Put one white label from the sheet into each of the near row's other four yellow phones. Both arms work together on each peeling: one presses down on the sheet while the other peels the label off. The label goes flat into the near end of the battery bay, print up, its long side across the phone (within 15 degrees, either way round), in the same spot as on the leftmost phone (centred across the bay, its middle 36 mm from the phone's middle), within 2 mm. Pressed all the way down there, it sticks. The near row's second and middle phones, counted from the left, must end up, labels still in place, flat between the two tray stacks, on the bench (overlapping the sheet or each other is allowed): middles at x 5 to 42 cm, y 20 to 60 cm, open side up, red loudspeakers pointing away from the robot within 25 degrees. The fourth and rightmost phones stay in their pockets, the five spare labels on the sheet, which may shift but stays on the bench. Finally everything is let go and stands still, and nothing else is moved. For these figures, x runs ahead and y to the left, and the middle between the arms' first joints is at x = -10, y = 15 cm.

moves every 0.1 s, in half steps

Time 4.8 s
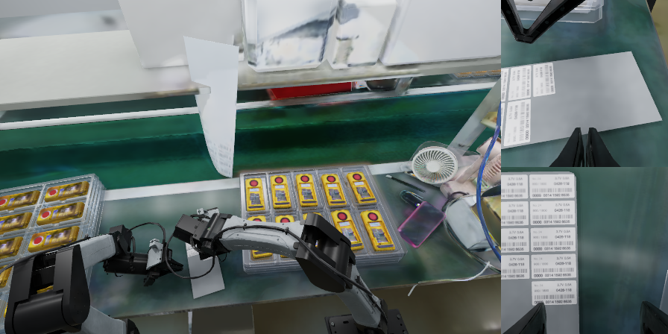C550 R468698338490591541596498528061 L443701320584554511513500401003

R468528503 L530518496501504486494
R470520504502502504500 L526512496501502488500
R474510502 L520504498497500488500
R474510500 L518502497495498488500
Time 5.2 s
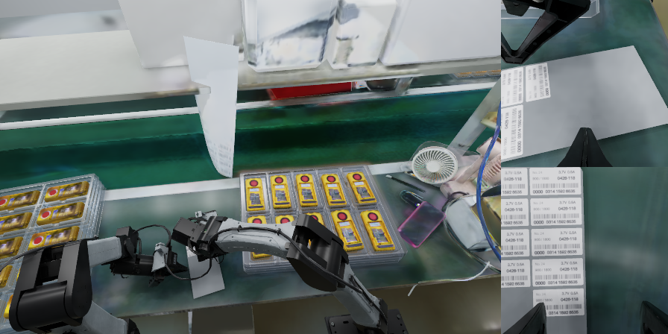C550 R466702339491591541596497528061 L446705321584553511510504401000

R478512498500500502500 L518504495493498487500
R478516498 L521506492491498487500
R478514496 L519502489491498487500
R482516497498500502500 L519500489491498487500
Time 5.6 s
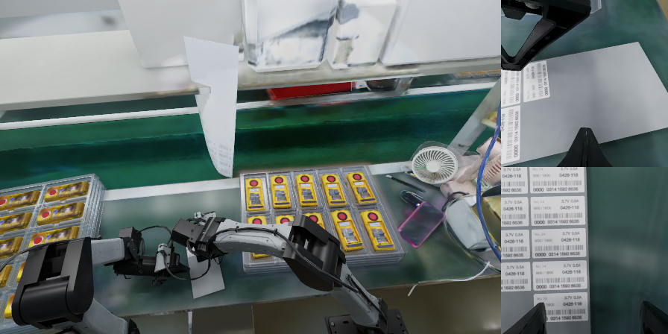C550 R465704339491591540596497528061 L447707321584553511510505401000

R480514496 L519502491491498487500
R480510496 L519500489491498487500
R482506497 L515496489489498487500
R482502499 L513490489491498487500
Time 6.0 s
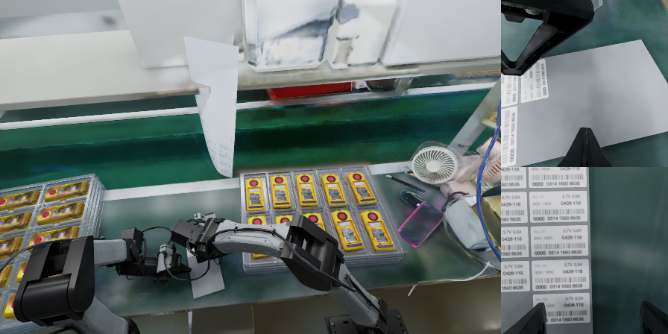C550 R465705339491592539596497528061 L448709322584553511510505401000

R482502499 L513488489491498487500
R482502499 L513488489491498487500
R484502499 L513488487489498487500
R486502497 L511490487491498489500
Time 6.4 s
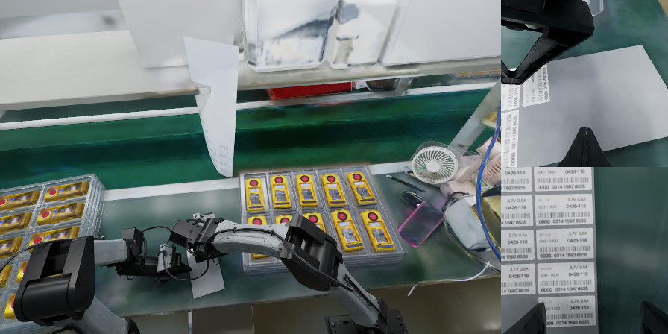C550 R464705339490591539596498528061 L448708322585551511511504401000

R492502497 L507494487491500491500
R496500500 L505496488492500495500
L502498494
hold
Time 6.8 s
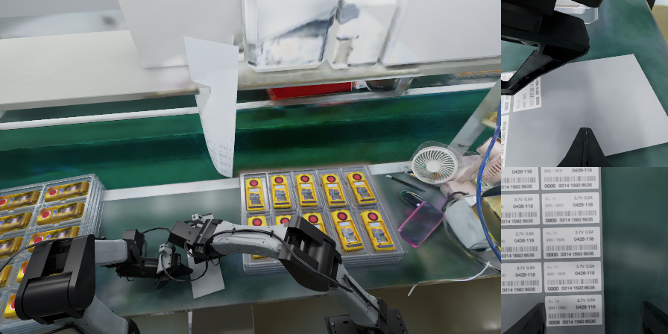C550 R463705338490591540596499528061 L449708320587548510511500401000

hold
hold
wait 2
R498504498 L502506494
R496508494 L507510485502498500500
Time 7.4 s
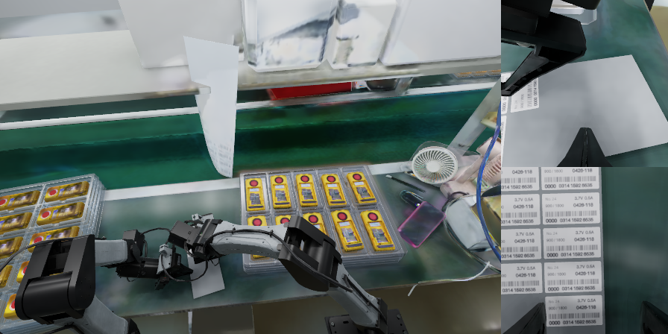C550 R463706338490591539596499528061 L450708319587548509511499401000

R495510490 L505516484
R493510487500498500500 L502518496
R491510485 L497514512508498501500
R493512485 L497516512508498501500
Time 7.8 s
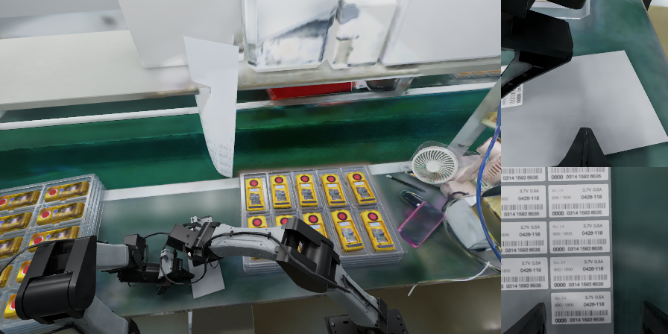C550 R462707337489591539596499528061 L450710317587548509511498401000

R497510490 L500516506
R498506494 L500516504
R502504498 L500516506
R502504498 L500516506
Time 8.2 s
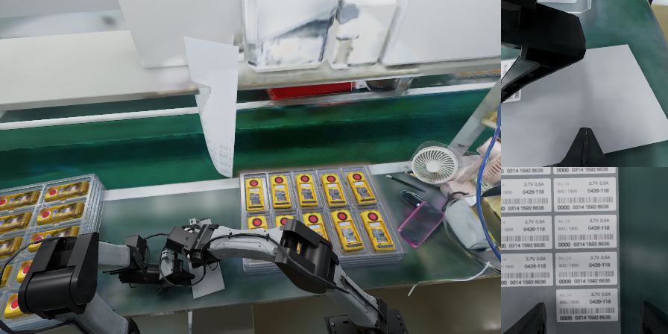C550 R461708336489591539596499529061 L450712317587548510512499401000

R502502498 L498518504502500502500
R502502498 L494524504501500508500
R502504498 L492524501501500510500
R502502498 L488530501503500514500
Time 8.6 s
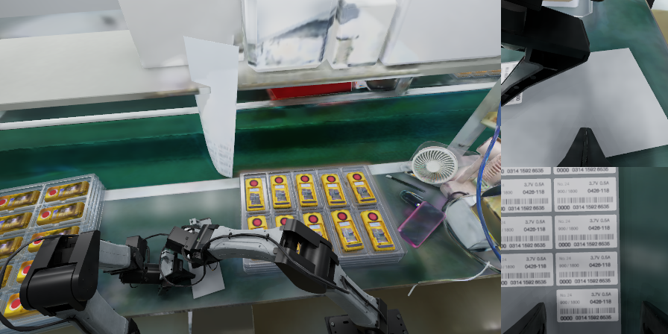C550 R461708336489591539596499528061 L451712318588546510512499401000

R502502498 L486536501503500518500
L486536501503500518500
R504502500 L486536501501500518500
R504502502 L486536501501500518500
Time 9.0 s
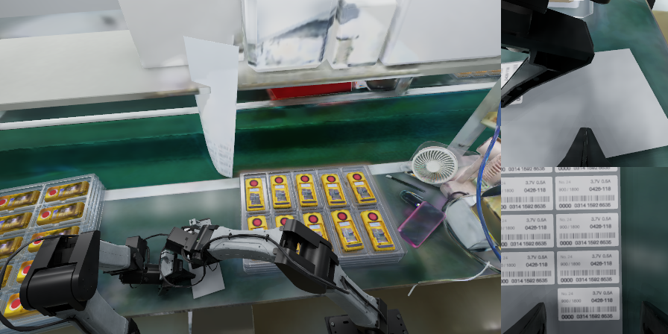C550 R461708335489591539596499529061 L451712318588546511513499401000

R504502502 L486536501501502518500
R504502500 L486536501503502518500
R504502502 L486536501503502518500
R504502502 L486536501502502520500
R504502500 L486536501502502520500
R504502500 L486536501502502520500
L486534501503502518500
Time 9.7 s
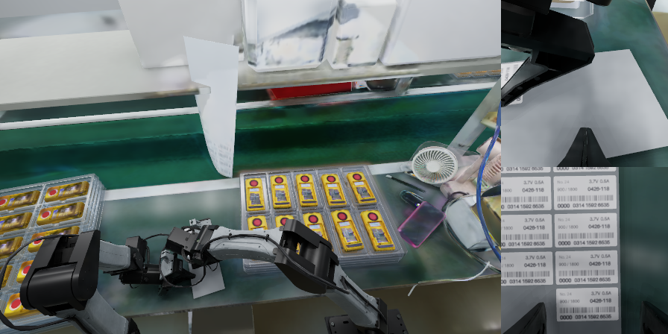C550 R461708336489591539596499528061 L451712318588545511513498401000

L486534501503502518500
L486534501503502518500
L486536501502502520500
R496504500 L486536501502502520500
R492508499 L486536501502502520500
R492512499 L486534501503502518500
R492514499 L486534501503502518500
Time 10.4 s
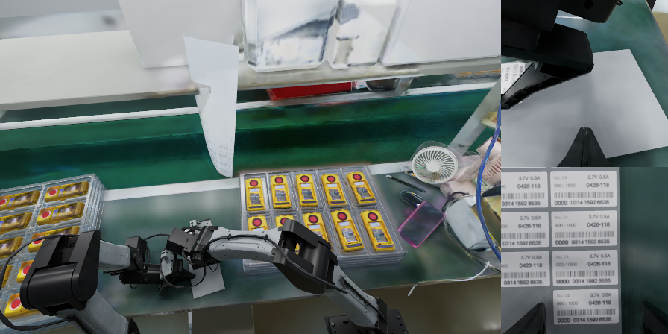C550 R461710336490591539596498528061 L451712318588545511513498401000

R492512499 L486534501503502518500
R492510499 L486536501502502520500
R494512498 L486536501502502520500
R496518498 L486536501502502520500
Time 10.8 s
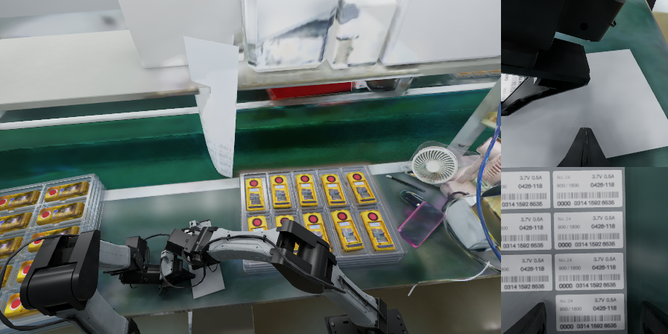C550 R460711336489591540596499528061 L451712318588545511513498401000

R498518496 L486534501503502518500
R498512498 L486534501503502518500
R496510498 L486534501503502518500
R498510498 L486536501502502520500
R496510496 L486536501502502520500
R496510496 L486536501502502520500
R498510498 L486536501503502518500
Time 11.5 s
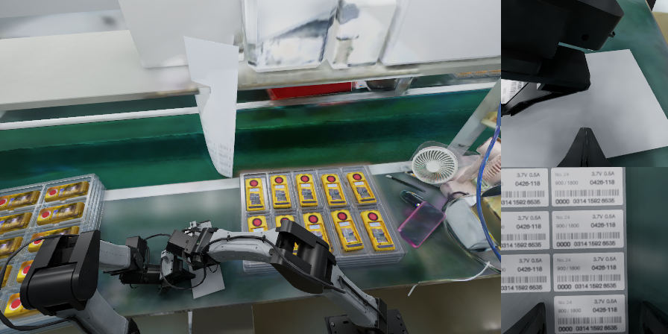C550 R461711336490591540596499528061 L451712318588545511513498401000

R498510498 L486534501503502518500
R498510498 L486534501503502518500
R498508498 L486536501502502520500
R498508498498498500491 L486536501502502520500
R500508498498498500491 L486536501502502520500
R504508500498498498489 L486534501503502518500
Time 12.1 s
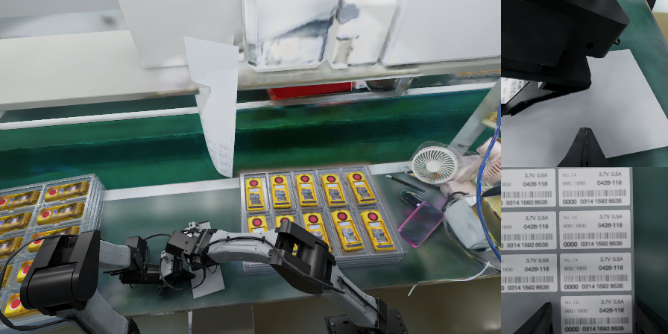C550 R459711335488591540596500529052 L451712318588545511513498401000

R510508501498500496493 L486534501503502518500
R510508501498500496488 L486534501503502518500
R510508499496498496491 L486536501502502520500
R508508499496498498495 L486536499502502520500
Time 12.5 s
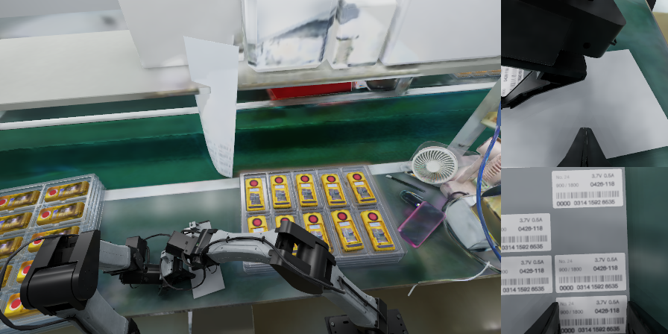C550 R460711336489590541596499528043 L451712318589545511513498401000

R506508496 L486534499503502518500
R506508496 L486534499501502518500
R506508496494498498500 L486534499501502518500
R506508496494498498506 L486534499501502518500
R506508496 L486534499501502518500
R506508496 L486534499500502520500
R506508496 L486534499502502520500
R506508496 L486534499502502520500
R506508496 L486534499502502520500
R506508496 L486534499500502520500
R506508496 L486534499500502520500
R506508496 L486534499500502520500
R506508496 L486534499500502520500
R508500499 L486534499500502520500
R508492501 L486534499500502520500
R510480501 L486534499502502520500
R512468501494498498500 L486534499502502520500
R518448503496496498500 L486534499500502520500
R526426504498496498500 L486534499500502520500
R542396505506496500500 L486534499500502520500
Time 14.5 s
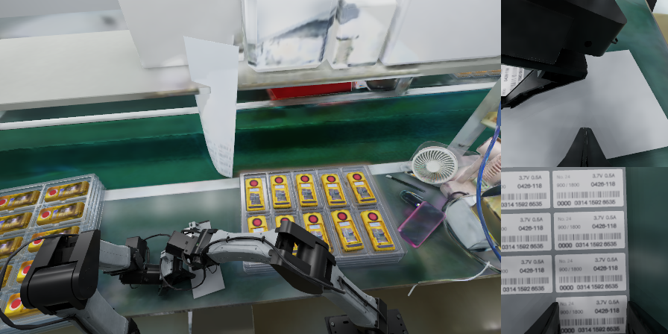C550 R460711336489590541596499529043 L451712318589545511513498401000

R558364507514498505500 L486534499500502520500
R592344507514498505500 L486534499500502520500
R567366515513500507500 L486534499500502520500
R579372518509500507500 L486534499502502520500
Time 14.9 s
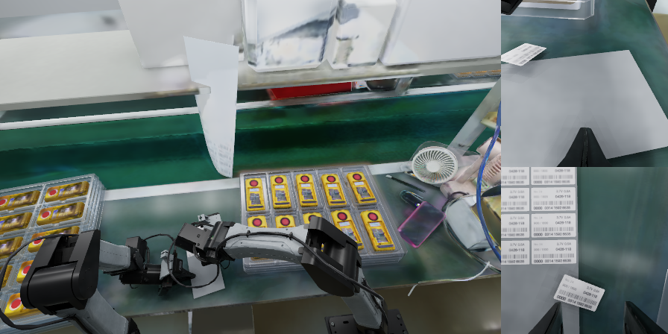C550 R470696335487589544596499530040 L451712318589545511513498401000

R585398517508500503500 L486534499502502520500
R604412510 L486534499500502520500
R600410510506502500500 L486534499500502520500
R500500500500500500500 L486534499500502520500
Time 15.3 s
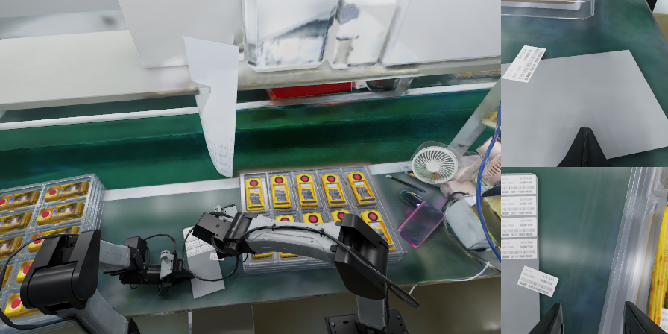C550 R482689337489588545596498528040 L451712318589545511513498401000

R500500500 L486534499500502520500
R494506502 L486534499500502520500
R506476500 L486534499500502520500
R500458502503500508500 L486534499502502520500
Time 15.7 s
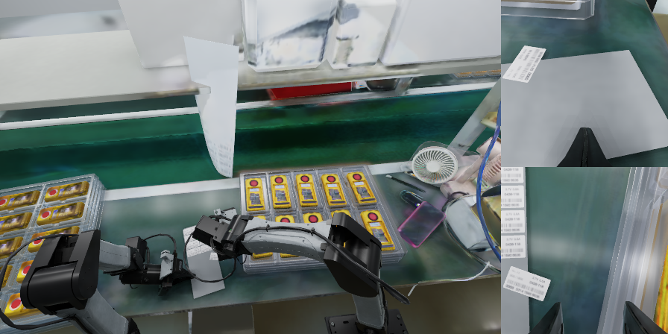C550 R482694337492590544596494528040 L451712318589545511513498401000

R500458502503500508500 L486534499502502520500
R494464502503504508500 L486534499500502520500
R476478502499516508500 L486534499500502520500
R454500500497532510500 L486534499500502520500
R436528497495546508500 L486534499500502520500
R443558489494554502500 L486534499500502520500
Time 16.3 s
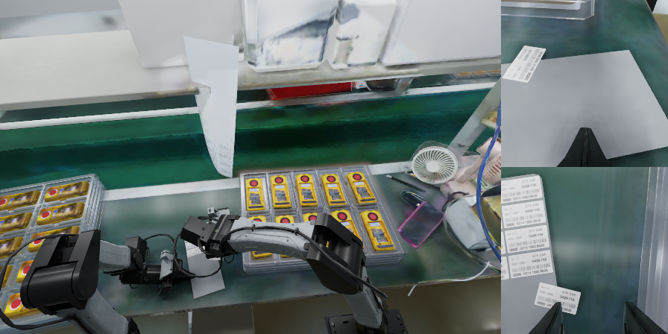C550 R473698337494590543599500514040 L451712318589545511513498401000

R461562485494554498500 L486534499500502520500
R483538489498544498500 L486534499502502520500
R500504496502530498500 L486534499502502520500
R510480501504518498500 L486534499500502520500
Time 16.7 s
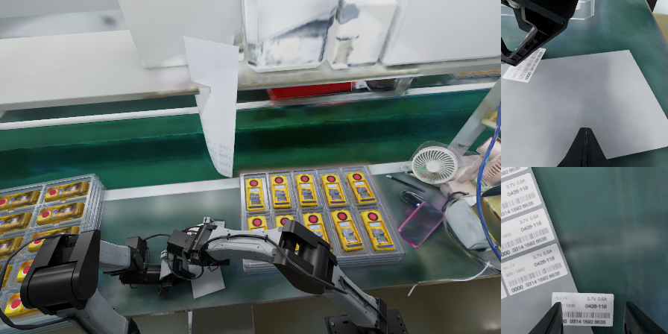C550 R468708335503591541600499495040 L451712318589545511513498401000

R508474505504510498500 L486534499500502520500
R508476505504506498500 L486534499500502520500
R506480504 L486534499500502520500
R506480504 L486534499500502520500
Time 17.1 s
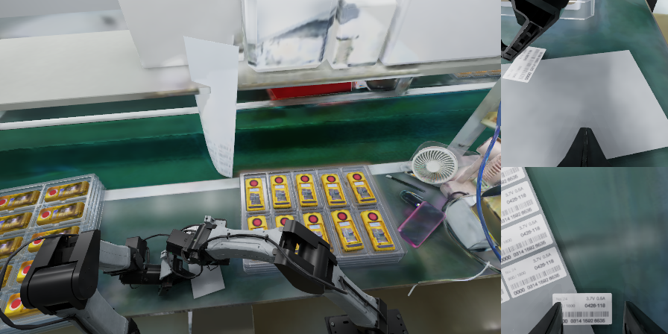C550 R468707335504591541600499492040 L451712318589545511513498401000

R504482502 L486534499500502520500
R504488502 L486534499502502520500
R504492500 L486534499502502520500
R500494500 L486534499500502520500
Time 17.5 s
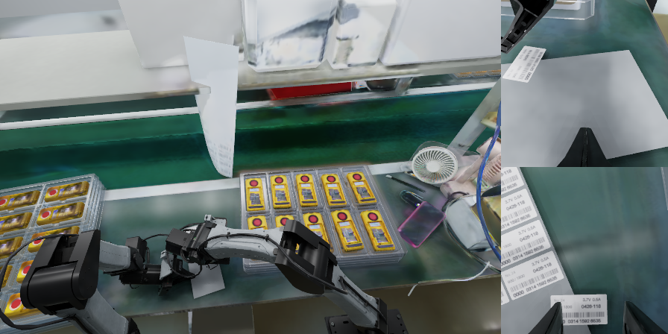C550 R469705336506590542600498492040 L451712318589545511513498401000

R498494500 L486534499500502520500
R496494500 L486534499500502520500
R496496500 L486534499500502520500
R498496500 L486534499500502520500
R498496500 L486534499500502520500
L486534499502502520500
L486534499502502520500
L486534499500502520500
L486534499500502520500
L486534499500502520500
L486534499500502520500
R498504498500498500519 L486534499500502520500
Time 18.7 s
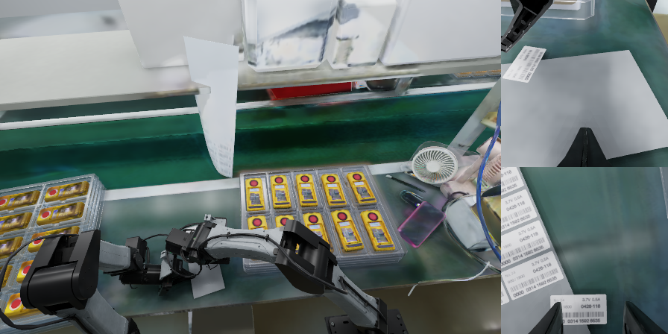C550 R469705336506590542600498492044 L451712318589544511513499401000

R496508498498498500519 L486534499500502520500
R494512498498500500510 L486534499502502520500
R492516497 L486534499502502520500
R490520497496500500500 L486534499500502520500
R490520497 L486534499500502520500
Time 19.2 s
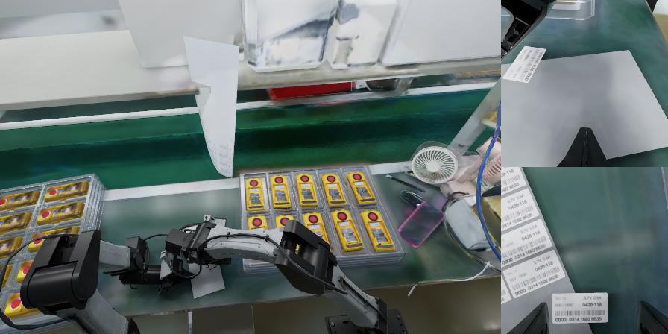C550 R469705336505590543600498492058 L451712318589544511513499401000

R492522497 L486534499500502520500
R496524496 L486534499500502520500
R496526496 L486534499500502520500
R496526496 L486534499502502520500
R496526496 L486534499502502520500
R496524496 L486534499500502520500
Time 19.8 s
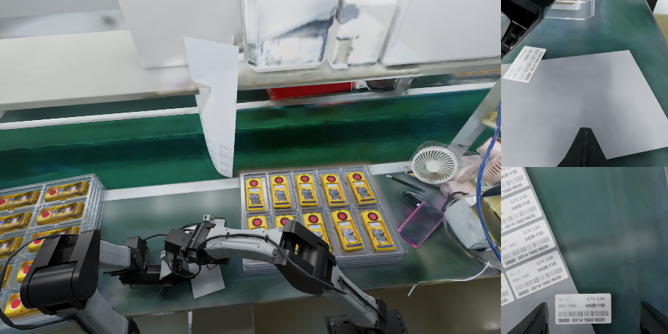C550 R468706336505590542600498492058 L451712318589544511513499401000

R496520496 L486534499500502520500
R496510498 L486534499500502520500
R496502500 L486534499500502520500
R496498500 L486534499500502520500
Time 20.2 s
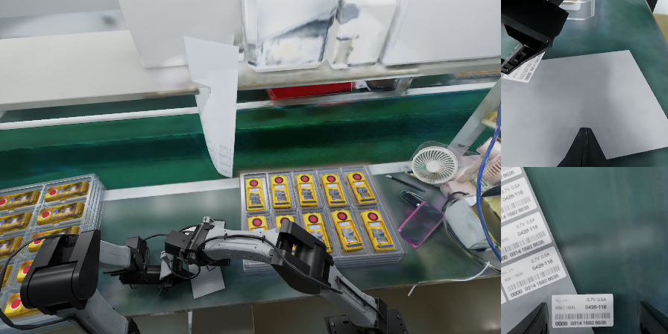C550 R468708335506591541600497492058 L451712318589544511513499401000

L486534499500502520500
L486534499502502520500
L486534499502502520500
L486534499500502520500
R494506498 L486534499500502520500
R491510493 L486534499500502520500
R489514493 L486534499500502520500
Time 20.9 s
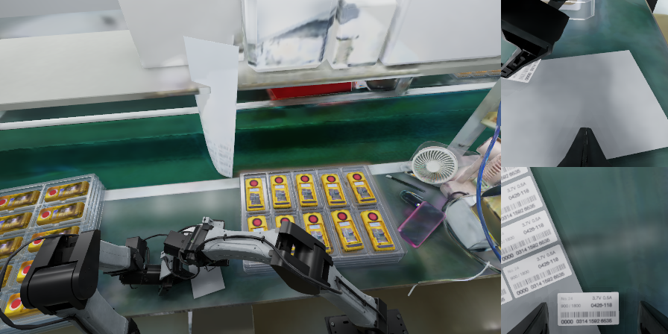C550 R467708335505591541600498492058 L451712318589544511513499401000

R495518494 L486534499500502520500
R498518498 L486534499500502520500
R502516502 L486534499500502520500
R504518502 L486534501502502520500
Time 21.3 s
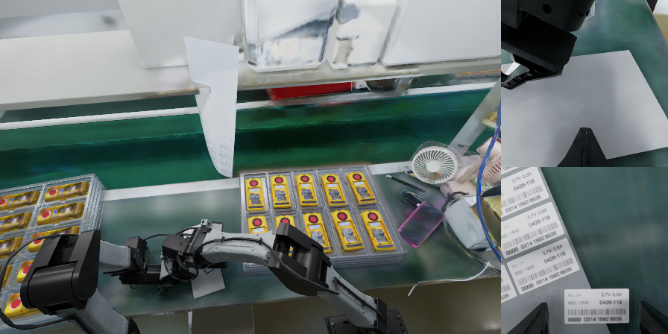C550 R466709334504591541600499492058 L451712318589544511513499401000

R506522500 L486534501500502520500
R508526501 L486534499500502520500
R510526499 L486534499500502520500
R512526499 L486534501502502520500
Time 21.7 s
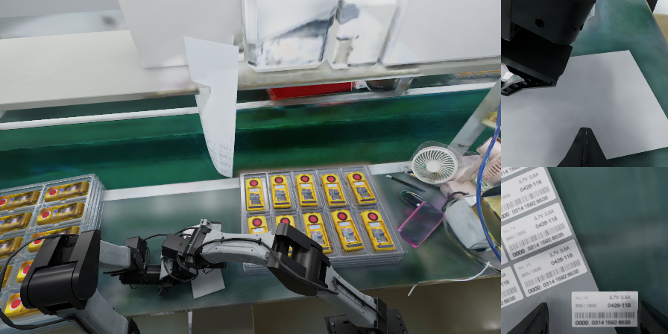C550 R465710335503591542600501492058 L451712318589544511513499401000

R514522499498500494500 L486534499500502520500
R516520497498500494500 L486534499500502520500
R516518497498500494500 L486534499500502520500
R516518497498500494500 L486534499500502520500
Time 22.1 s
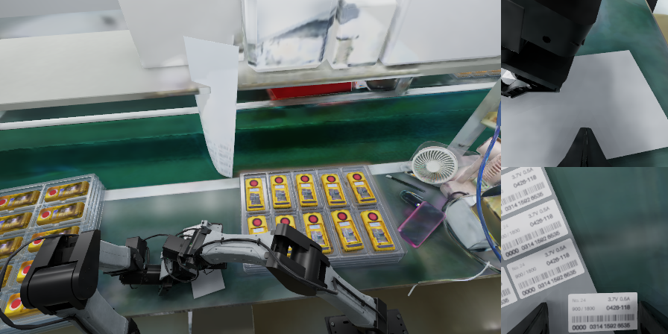C550 R465711334503591541600500492058 L451712318589544511513499401000

R512512499 L486534501502502520500
R510510499 L486534499500502520500
R510510499 L486534499500502520500
R512510499500498496494 L486534499500502520500
R512510499500498496494 L486534499500502520500
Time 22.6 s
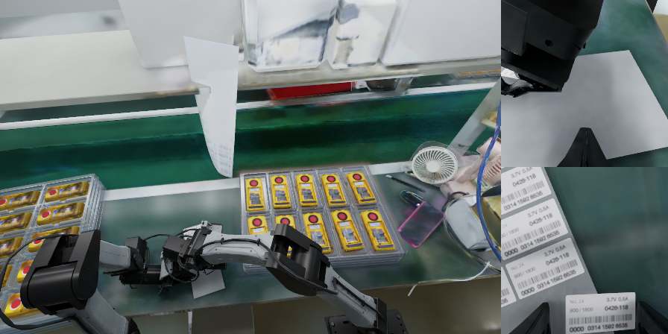C550 R465712334503591542600500492054 L451712318589544511513499401000

R516510499498500496490 L486534499500502520500
R520508500498500494493 L486534499500502520500
R522510498497500492489 L486534499500502520500
R524510498497500492492 L486534499500502520500
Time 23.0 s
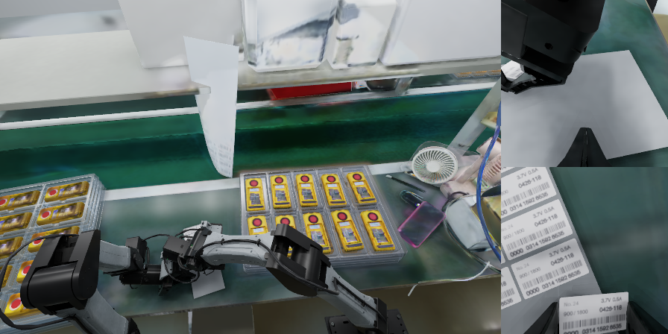C550 R464712334502590543600502492044 L451712318589544511513499401000

R522510498497500492495 L486534499502502520500
R522510498497500492500 L486534499500502520500
R522510498497500492500 L486534499500502520500
R522510498497500492500 L486534499500502520500
R522510498497500492500 L486534499500502520500
R522510498497500492500 L486534499500502520500
R522510498497500492500 L486534501500502520500
R522510498497500492500 L486534499500502520500
R522510498497500492500 L486534499500502520500
R522510498497500492500 L486534501500502520500
R522510498497500492500 L486534499500502520500
R522510498497500492500 L486534499500502520500
R522510498497500492500 L486534499500502520500
R522510498497500492500 L486534499500502520500
R522510498497500492509 L486534501500502520500
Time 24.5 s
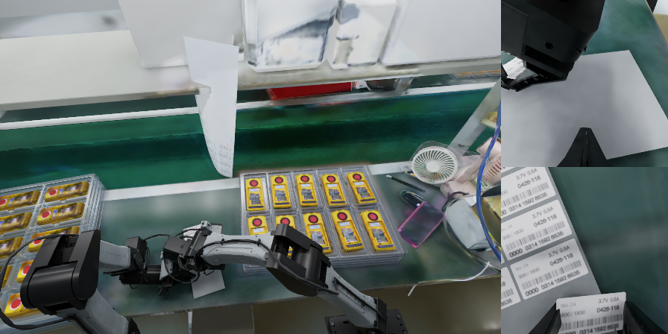C550 R464712334502590543600502492040 L451712318589544511513499401000

R522508498497500492509 L486534499500502520500
R510504499496500494510 L486534501500502520500
R494498502496500496505 L486534499500502520500
R492498501496500496500 L486534499502502520500
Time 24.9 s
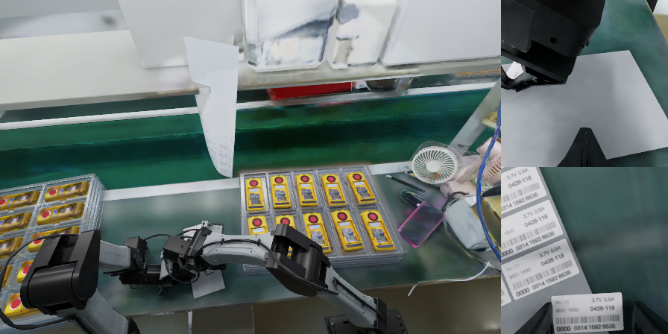C550 R465711334504590542600499492052 L451712318589544511513499401000

R490492501 L486534499502502520500
R496488502 L486534499500502520500
R502484500498500502507 L486534499500502520500
R508482501498500502507 L486534499500502520500
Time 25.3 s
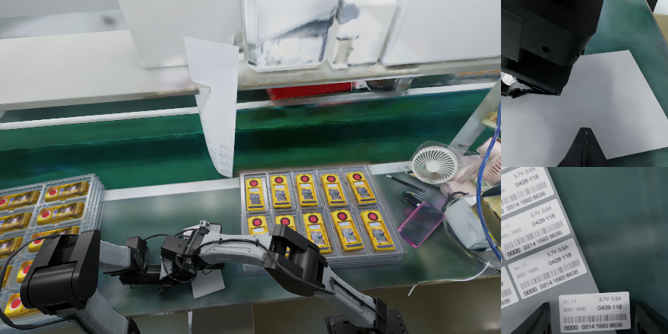C550 R465711334505591542600498492055 L451712318589544512513499401000

R514480501 L486534499500502520500
R520476502500500504500 L486534499500502520500
R520474502 L486534499500502520500
R520472504 L486534499500502520500
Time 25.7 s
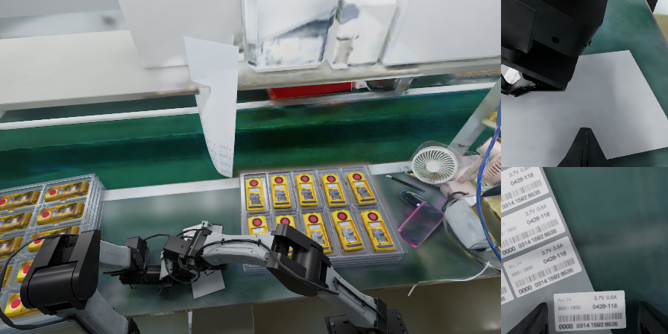C550 R465711334503591542600500492058 L451712318589544512513499401000

R516468503 L486534499500502520500
R514468505 L486534501500502520500
R512468503 L486534499500502520500
R512468503 L486534499500502520500
R510468503 L486534499500502520500
R512468505 L486534499500502520500
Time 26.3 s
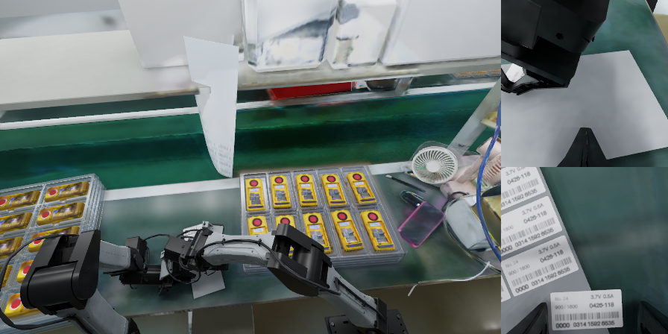C550 R466711334503591542600500492058 L451712318589544512513499401000

R512468505 L486534499500502520500
R506470502 L486534499500502520500
R502474506 L486534499500502520500
R500486506 L486534499500502520500
